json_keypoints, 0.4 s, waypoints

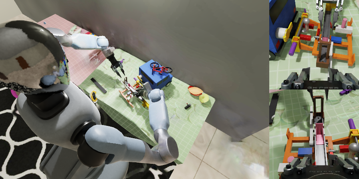R 483 52 67, 9 72 -69, 98 -17 -5, 33. L 516 211 103, -3 -69 -73, -100 3 2, 37. Camera -15 -393 1122, 41 36 -84, 67 -75 0
{"right": {"points": [472.1, -35.0, 149.8, 457.5, 56.1, 68.7, 509.2, 47.0, 66.2]}, "left": {"points": [519.9, 293.5, 190.3, 487.4, 212.1, 103.6, 544.4, 210.4, 102.5]}}

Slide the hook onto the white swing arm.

{"right": {"points": [472.1, -35.0, 149.8, 457.1, 56.1, 68.7, 509.6, 46.9, 66.2]}, "left": {"points": [494.2, 322.4, 188.1, 503.9, 232.2, 104.6, 556.0, 254.0, 106.3]}}
